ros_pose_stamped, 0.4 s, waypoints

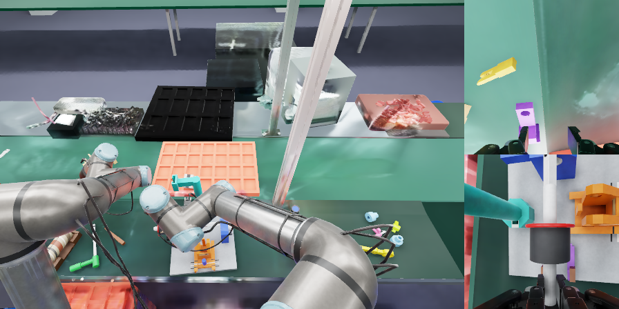R 359 244 115, 22 3 -98, -97 -13 -22, 16. L 530 707 83, -4 67 -74, -100 3 8, 50. Camera -59 10 974, 68 4 -73, 5 -100 0
right_pose: {position: {x: 0.3595, y: 0.2440, z: 0.1148}, orientation: {x: -0.749, y: 0.653, z: -0.074, w: 0.083}}
right_gripper: {position: 0.0164}
left_pose: {position: {x: 0.5304, y: 0.7073, z: 0.0830}, orientation: {x: -0.642, y: 0.678, z: 0.275, w: 0.230}}
left_gripper: {position: 0.0500}

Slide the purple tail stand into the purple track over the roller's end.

right_pose: {position: {x: 0.3600, y: 0.2519, z: 0.0990}, orientation: {x: -0.748, y: 0.653, z: -0.075, w: 0.087}}
right_gripper: {position: 0.0000}
left_pose: {position: {x: 0.5452, y: 0.7266, z: 0.0776}, orientation: {x: -0.646, y: 0.658, z: 0.286, w: 0.262}}
left_gripper: {position: 0.0496}
